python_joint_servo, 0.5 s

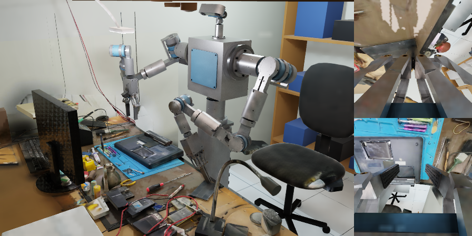R joints 155 -71 -117 -97 61 143 43, 357 -277 174, 0 0 -100, 12 -99 0, 65. L joints -109 -94 153 -102 -21 141 2, 266 272 21, -22 41 -89, -95 -30 10, 0. Camera 1094 1239 773, -53 -78 -34, -83 56 0
right.servo_j([2.710, -1.237, -2.033, -1.702, 1.064, 2.495, 0.745])
right.gripper.move(0.065)
left.servo_j([-1.899, -1.645, 2.668, -1.781, -0.375, 2.465, 0.033])
left.gripper.move(0.000)

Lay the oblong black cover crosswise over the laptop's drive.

right.servo_j([2.709, -1.238, -2.036, -1.703, 1.061, 2.489, 0.745])
right.gripper.move(0.066)
left.servo_j([-1.903, -1.662, 2.683, -1.794, -0.375, 2.432, 0.012])
